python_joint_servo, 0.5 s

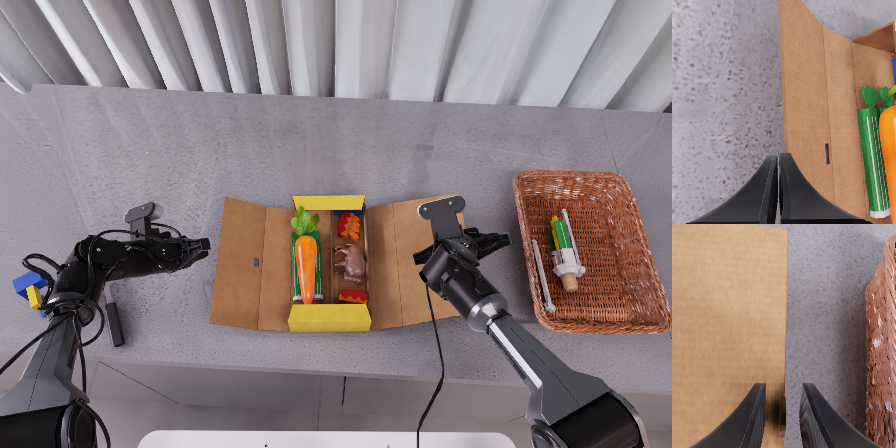R joints 27 95 -69 -45 54 38, 392 -243 93, 57 -36 -74, 3 -89 45, 17. L joints 11 91 -62 -46 52 26, 370 239 85, 46 -47 -75, -1 -85 53, 0. Camera -3 -10 854, 49 0 -87, 1 -100 0
right.servo_j([0.473, 1.664, -1.201, -0.784, 0.947, 0.659])
right.gripper.move(0.017)
left.servo_j([0.195, 1.583, -1.077, -0.803, 0.912, 0.447])
left.gripper.move(0.000)

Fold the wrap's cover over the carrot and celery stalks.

right.servo_j([0.493, 1.662, -1.282, -0.841, 1.043, 0.594])
right.gripper.move(0.019)
